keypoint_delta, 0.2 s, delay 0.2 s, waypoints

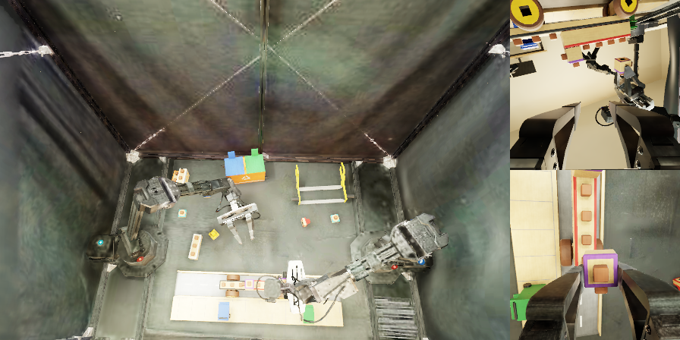R 99 1074 101, -32 93 19, -2 -20 98, 31. L -33 1070 248, 34 8 -94, 93 -19 33, 35. Camera 1240, 0 90 44, 100 0 0

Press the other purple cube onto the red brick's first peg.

R495526498513498512515514452 L508479478459539485468555512
